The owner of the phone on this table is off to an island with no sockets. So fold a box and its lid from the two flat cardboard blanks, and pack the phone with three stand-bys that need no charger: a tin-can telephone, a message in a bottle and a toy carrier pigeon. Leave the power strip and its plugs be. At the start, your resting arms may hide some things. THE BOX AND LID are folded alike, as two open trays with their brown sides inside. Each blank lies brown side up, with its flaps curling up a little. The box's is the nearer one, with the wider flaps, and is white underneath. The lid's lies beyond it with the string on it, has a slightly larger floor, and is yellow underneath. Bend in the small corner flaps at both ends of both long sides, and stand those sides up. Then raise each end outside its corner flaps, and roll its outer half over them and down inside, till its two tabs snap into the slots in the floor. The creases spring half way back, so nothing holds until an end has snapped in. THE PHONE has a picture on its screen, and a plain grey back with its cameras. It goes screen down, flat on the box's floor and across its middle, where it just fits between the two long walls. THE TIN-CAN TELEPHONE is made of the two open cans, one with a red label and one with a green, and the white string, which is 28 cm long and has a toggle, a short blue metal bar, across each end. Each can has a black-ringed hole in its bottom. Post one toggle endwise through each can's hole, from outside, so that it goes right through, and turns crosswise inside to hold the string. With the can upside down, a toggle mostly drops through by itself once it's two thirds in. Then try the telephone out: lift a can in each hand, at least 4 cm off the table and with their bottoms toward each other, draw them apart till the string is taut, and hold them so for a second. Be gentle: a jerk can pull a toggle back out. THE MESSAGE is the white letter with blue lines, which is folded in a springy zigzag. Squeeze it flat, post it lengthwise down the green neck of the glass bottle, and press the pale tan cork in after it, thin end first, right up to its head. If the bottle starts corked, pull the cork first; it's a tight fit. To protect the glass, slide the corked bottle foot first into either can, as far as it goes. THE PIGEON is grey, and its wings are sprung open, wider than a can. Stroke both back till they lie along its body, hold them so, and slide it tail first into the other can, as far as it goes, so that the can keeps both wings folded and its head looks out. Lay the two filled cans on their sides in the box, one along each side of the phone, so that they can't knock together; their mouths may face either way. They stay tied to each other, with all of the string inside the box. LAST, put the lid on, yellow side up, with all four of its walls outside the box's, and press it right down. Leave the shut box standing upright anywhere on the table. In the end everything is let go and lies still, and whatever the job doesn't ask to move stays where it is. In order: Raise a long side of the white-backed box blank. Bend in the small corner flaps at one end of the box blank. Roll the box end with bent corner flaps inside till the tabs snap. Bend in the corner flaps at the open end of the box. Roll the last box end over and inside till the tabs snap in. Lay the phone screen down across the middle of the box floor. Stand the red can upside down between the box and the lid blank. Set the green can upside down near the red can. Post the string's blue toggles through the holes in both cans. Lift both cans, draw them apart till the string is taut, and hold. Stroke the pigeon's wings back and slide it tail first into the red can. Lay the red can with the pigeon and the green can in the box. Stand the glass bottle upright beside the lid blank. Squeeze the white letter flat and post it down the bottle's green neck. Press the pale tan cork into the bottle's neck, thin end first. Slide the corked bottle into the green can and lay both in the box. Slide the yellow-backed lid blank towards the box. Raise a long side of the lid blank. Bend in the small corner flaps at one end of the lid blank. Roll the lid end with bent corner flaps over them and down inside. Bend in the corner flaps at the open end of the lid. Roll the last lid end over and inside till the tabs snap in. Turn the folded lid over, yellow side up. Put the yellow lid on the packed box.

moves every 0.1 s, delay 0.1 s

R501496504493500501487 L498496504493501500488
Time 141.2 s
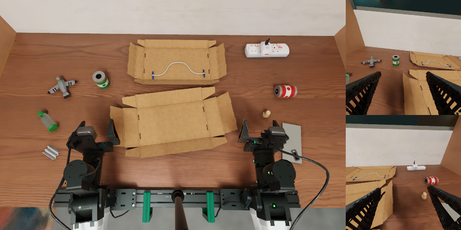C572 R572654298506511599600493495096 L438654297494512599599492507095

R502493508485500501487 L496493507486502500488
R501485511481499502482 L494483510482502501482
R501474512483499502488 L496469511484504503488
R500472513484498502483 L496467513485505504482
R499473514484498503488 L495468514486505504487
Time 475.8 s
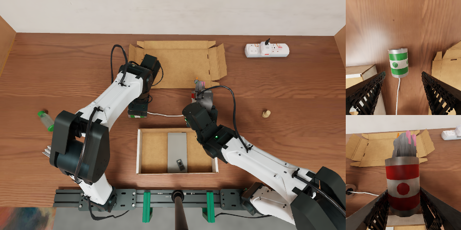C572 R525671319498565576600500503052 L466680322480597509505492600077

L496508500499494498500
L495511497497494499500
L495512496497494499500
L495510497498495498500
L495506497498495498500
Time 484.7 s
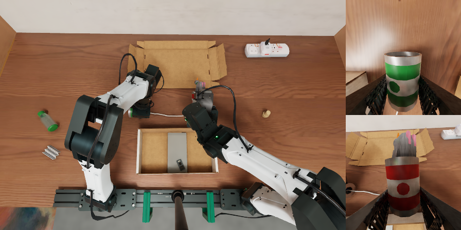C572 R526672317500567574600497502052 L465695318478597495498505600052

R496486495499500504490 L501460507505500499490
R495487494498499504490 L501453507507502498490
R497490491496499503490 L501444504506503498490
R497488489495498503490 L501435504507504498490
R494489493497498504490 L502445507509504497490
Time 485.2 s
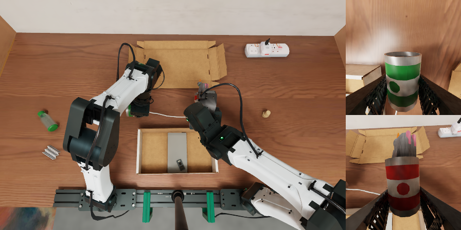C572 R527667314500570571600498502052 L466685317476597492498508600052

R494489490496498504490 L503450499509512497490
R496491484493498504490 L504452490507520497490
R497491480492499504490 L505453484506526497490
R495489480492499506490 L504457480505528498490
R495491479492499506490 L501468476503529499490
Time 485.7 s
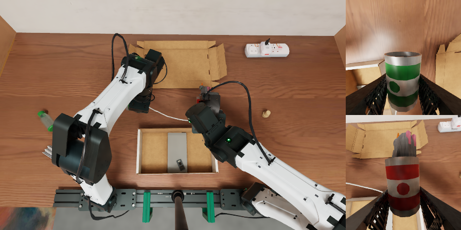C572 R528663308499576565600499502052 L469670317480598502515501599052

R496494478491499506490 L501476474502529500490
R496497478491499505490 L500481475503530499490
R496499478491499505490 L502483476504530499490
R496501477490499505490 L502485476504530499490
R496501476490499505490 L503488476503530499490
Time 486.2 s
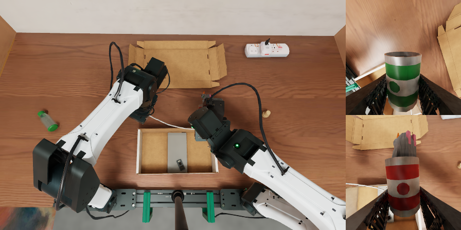C572 R530661299497583556600502503052 L472665308484598509547499588052

R496504477490499506490 L502489477503530498490
R496507476490498506490 L502490477503530498490
R497510475489498505490 L503490476504530498490
R498514473488498503490 L504491476504530498490
R499518473488499502490 L504493476503530498490
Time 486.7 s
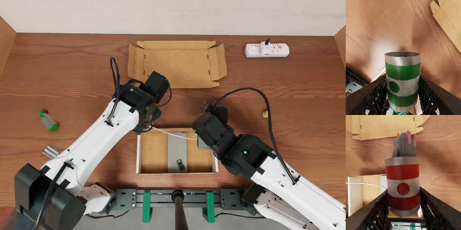C572 R530660290493588547600507503052 L475664299491598515574497567052

R499521473489499502490 L504494477503530499490
R499523473489499501490 L504497477504530499490
R500526472489499500490 L504499477504530498490
R500526473490500499490 L503502476504529498490
R501526473491500499490 L503504476503530498490
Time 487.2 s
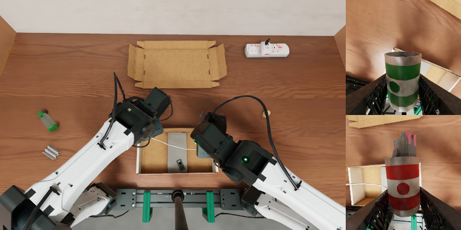C572 R528664282489591539599510504052 L479666290500598519594494534052

R500523476493500499490 L505508474503528498490
R500521479494501499490 L506509474503524498490
R501519483495501498490 L506508476503520498490
R502518486495501498490 L504505480503513498490
R503517488496501498490 L503503484503508498490
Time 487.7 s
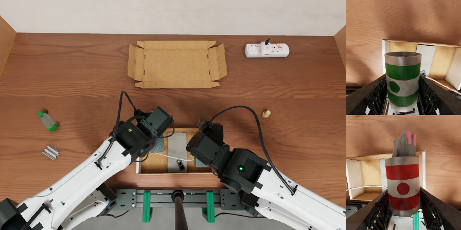C572 R526667276488593536599512504052 L483671281506598518599492507052

R504516490496501497490 L501501487503505498490
R504515491497500497490 L500500490503502498490
R504515492497500497490 L499500492503501498490
R504515492497500497490 L499500493503500498490
R504515492497500497490 L499500493503500499490
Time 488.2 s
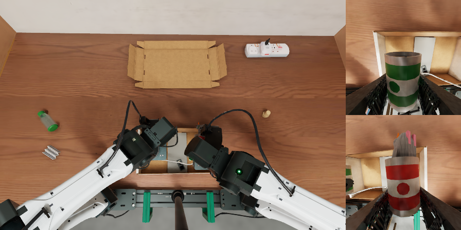C572 R526668274487593535599512503052 L485673277507598518600492501052

R504515492498500497490 L499500493503499499490
R505514493498500497490 L497498496504499498490
R505513495498501497490 L495498499504498499490
R506512496498501497490 L494496501504499499490
R506512497498500496490 L494496501504499499490
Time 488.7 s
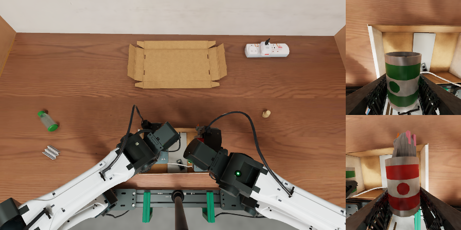C572 R525669273487593534599513503052 L486674274508598517600492501052

R506512497498500496490 L494496502504499499490
R506512497498500496490 L494496502504499499490
R506512496498500496490 L494496502504499499490
R506512497498500496490 L494496501504499499490
R506512497498500496490 L494496502504500499490
R506512497498500496490 L495496502504500499490
R506512497498500496490 L495498501
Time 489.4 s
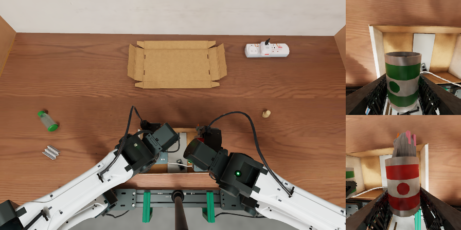C572 R525669273487593534599513503052 L486674274508598518600491502052

R506512497498500496490 L495498501
R505511497499500497490 L495498501
R503509498 L496497502
R501504499 L496497501
R501502500 L496497501
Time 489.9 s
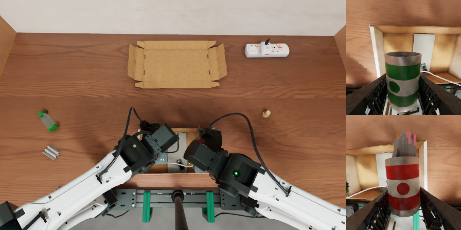C572 R527671272489594533599511502052 L485673274509598519600491502052

R501502500 L497499501
R501502500 L497499501
R501502500 L497499501
R501502500 L497499501
R501502500 L497499501
L497499501
L497499501
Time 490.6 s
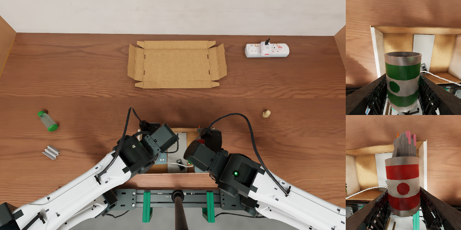C572 R527672272490594533599510502052 L485673274509598520600491502052

L497499501
L497499501
L498499501
hold
hold
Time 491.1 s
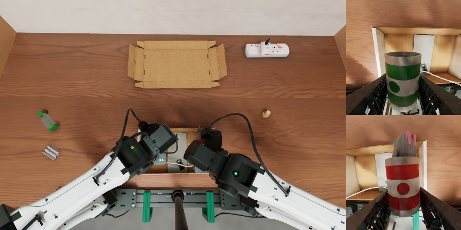C572 R527672272490594533599510502052 L485673275509597521600491502052

hold
R499510499 L499510500
R498518499 L498518500
R500522498 L496522498
R501519498 L496519498
R500514499 L497516498
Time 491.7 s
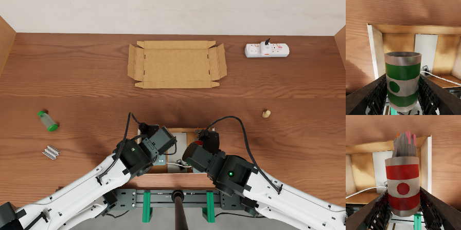C572 R526678272489594534599510503052 L484679274510597522599489502052

R500511499 L498514499
R501510499 L498513499
R501509500 L498513499498500502490
R501509500 L498513499498500502490
R501509500 L498513499498500502490
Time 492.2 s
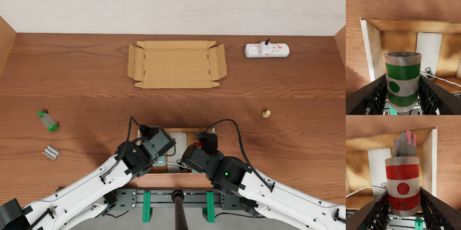C572 R526682272489594534599510503052 L484683274511597522599489501052

R502508500 L498511499498500502490
R501504500 L498508499498500502490
L498506499
L498505499
L498505499
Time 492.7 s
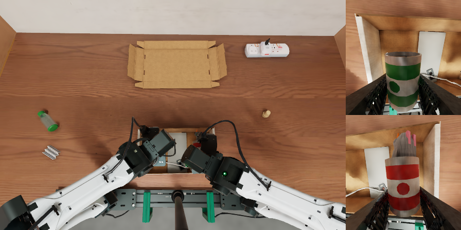C572 R526684272490594533599510503052 L484684274510597522599489501052

L499504499
L499504499
L499504499
L499504499
L499504499
L499504499
L499503500
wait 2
R500503500 L500504500
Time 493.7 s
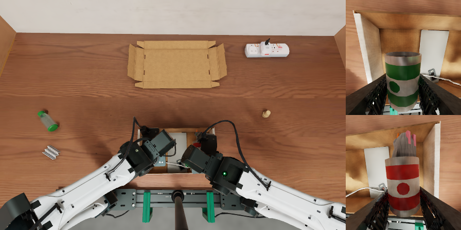C572 R526684272490594533599510503052 L484685274509597521600491501052

R500507500 L500508500
R501511500 L499511499
R503514498 L498512498
R504514498 L499511499
R503513498 L499511499
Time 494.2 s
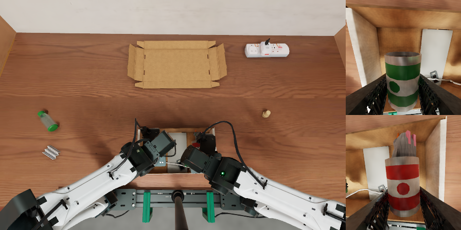C572 R526687272489593534599511503052 L484689274509597521599490501052

R503513498 L499511499
R503514498 L498512498
R504513498 L498511498
R504513498 L498510498
R503510498 L499508499
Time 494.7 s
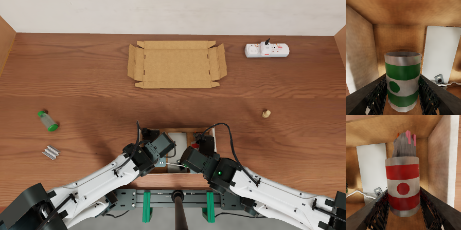C572 R526691272489593534599511503052 L484693274509597521600490501052

R503510498 L499508499
R503510498 L499509499
R504510498 L499508499
R504507498 L499505498
R504505498 L499502498
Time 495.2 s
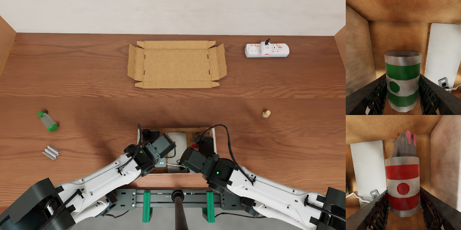C572 R526694272489594534599510503052 L484696275510597522599490501052

R503503498 L498502498
R503503499 L498502498
R503503499 L498502498
R502503498 L498502498
R502503498 L498502498
R502503498 L498502498
R503502499 L499502498
R503502499 L498502498
R502502499 L499502498
R502502498 L499502498
R502503498 L498502498
R502502499 L499502498
R503502499 L498502498
R503502499 L499502498
R502502498 L499502498
R502502498 L499502498
R502502498 L499502498
R503502499 L498502498
R503502499 L499502498
R502502499 L499502498
R502502498 L498502498
R502502498 L499502498
R502502499 L499502498
R503502499499500499516 L499502498499500501517
R502502499499500499516 L498502498499500501517
R502502498499499499511 L499501499499500500512
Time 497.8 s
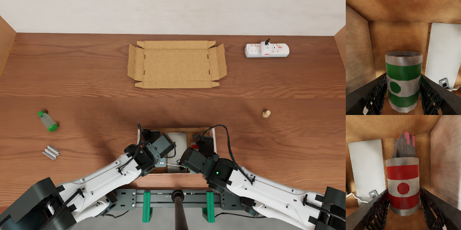C572 R526695272489594534599510502061 L484696274509597521600491501062

R502503498
R502502498
R502503498
R502503498
R502503498
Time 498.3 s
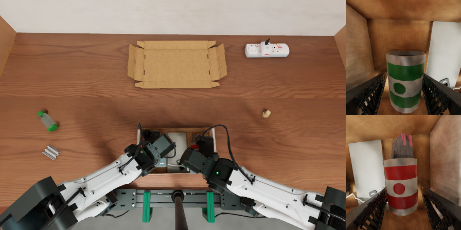C572 R526695272489593534599511502067 L484697274509597521600491501068

R502503497
R502503497
R502502498
R502502498
R502502498
R502502498
R502502498
R502502498
R502502498
R502502498
R502502498
R502502498
R502502498
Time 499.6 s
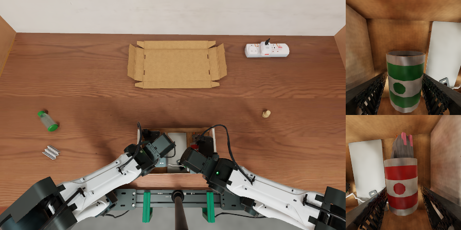C572 R526695272489594534599511503067 L484697274510597520599490501068

R502502498
R502502498
R502502498
R502502498
R502502499
R502502499
R502502498
R502502498
R502502499
R502502499
R503479503 L499478504
R505455507500501499500 L497455507
R506437515503503501500 L495438514502499499500
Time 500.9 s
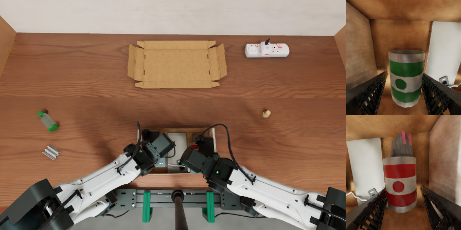C572 R529691271494595530600506503067 L482691273506598518600493503068

R503431523507504504500 L497434521503499497500
R507450527511507503500 L490453523503498495500
R513469528513509501500 L481474522501497495500
R523485526513511498500 L471490516498497496500
R517489520510509498500 L484493510497500496500
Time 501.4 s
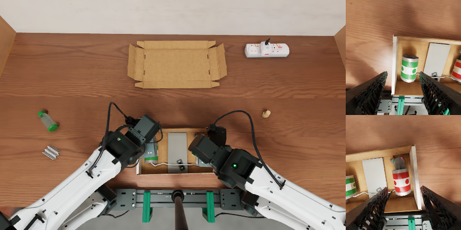C572 R535676278499593537600504494067 L470676281503598519599494513068

R520492519510509497500 L485494509497501495500
R524496519511511496500 L480496510497500495500
R530497522512513496500 L472496513497498495500
R522495517510509497500 L484496509498501495500
R522494517511509497500 L484496510498501495500
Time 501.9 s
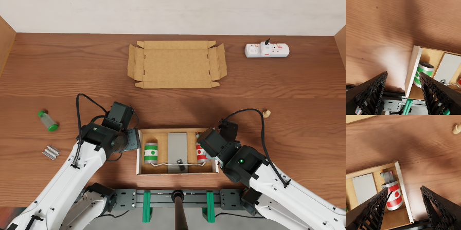C572 R545676284510589545598498481067 L457676284502599515597495522068

R524495519511510496500 L479496513497500495500
R530496521512512495500 L471497516497497495500
R523495517510509496500 L483495515499500495500
R523495516510509495500 L483495516499501495500
R525495518511510495500 L478494518499500495500
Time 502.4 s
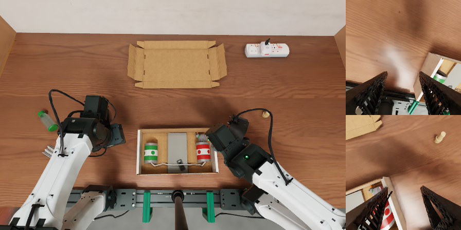C572 R553677290520584551595496469067 L445677286502600510595496530068

R531496520512513494500 L470495521499497495500
R524496514509509495500 L481495517500500495500
R525496514508509494495 L480495518500500495500
R527497517510510494495 L476496519500498495500
R532497519511512493500 L467496522500496495500
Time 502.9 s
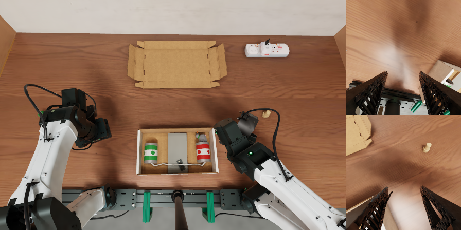C572 R563677297532576557590496456063 L431677290502600505592496538068

R525498511507509494500 L479497519500499496500
R525497511507509493500 L478496519501499496500
R527497515509511494500 L473497520500497496500
R532498517510513493500 L464497523500495496500
R524498510506509494500 L476498519501497497500
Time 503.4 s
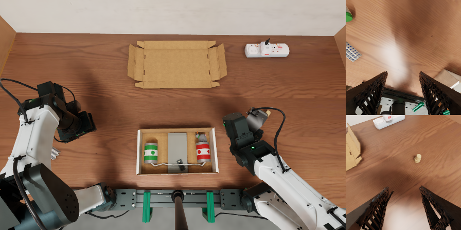C572 R574678304545567559582495443063 L417677294503600501589497546068

R525497510506509493500 L475498519501497497500
R527496514508511493500 L470498520500496497500
R532498516509513492500 L461499523499494497500
R524498508506510494500 L474500518500497497500
R525498507506510494500 L473500518501497498500
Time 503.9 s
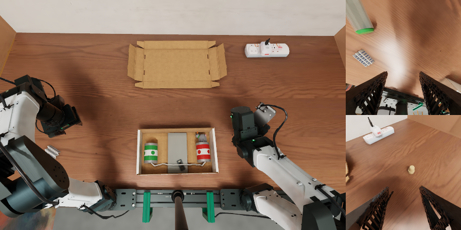C572 R583679309557559558574494433063 L405678298506600497585497553068

R527496512509511494500 L468499519500496498500
R532498515509513493500 L458500522499493499500
R524499507505509494500 L470502517499495499500
R524498508505510494500 L471502516500495499500
R526495513508511494500 L468501517499495499500
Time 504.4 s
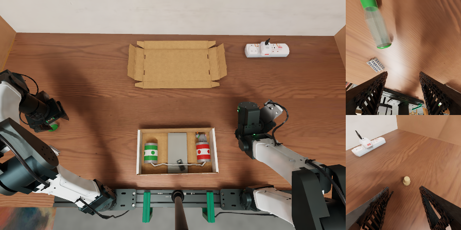C572 R593679314567549556565497424062 L393677302507600494581498559068

R531497515509513493500 L458502521499493499500
R522493513508510495500 L469504516500495499500
R516497513507507495500 L470505516500495499500
R512499514508506496500 L470503516499494499500
R512504512506506497500 L466505518500494500500
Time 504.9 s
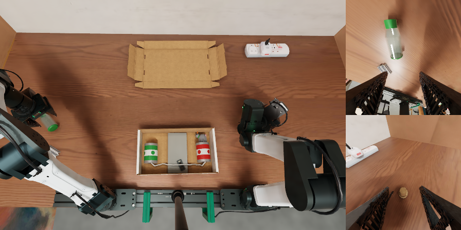C572 R601683317575542551557498418062 L381677305508599491577500564068

R511504510505505498500 L471507515499494499500
R508497511506504498500 L481506512500495499500
R505493510506503499500 L487511511501496500500
R502490510506502499500 L493514509501497499500
R502489510506502499500 L494516509501497499500
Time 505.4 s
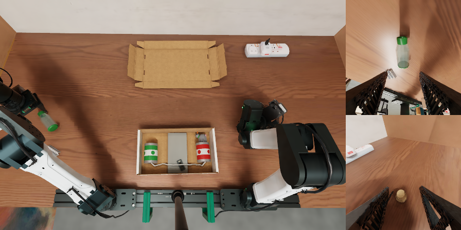C572 R604687318578540548554497416062 L372678308509599489574501567068

R502489510506502499500 L493517509502497499500
R502489509506502500500 L493515509502497500500
R502489509506502500500 L494515508502497499500
R501489509506502500500 L496517507501497499500
R501489509506502500500 L496518507501497499500
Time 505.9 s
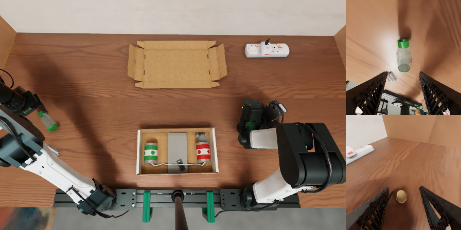C572 R604687318578540548554497416062 L370681309508599489574502568068

R501489509506502500500 L498515506501497498500
R501489509506502500500 L500514505500497498500
R501489509506502500500 L500513505500497498500
R501491507505502500500 L500512505500497498500
R501494504504501500500 L500512505500497498500
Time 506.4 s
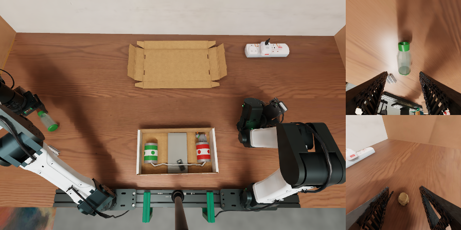C572 R604685320579538548553499415062 L370682309508599489573502568068

R500497502503501500500 L500511505501497498500
R500497502 L500511505501498498500
R500498501 L500511505501498498500
R500498502 L500511505501498498500
R500498502 L500511505501498498500
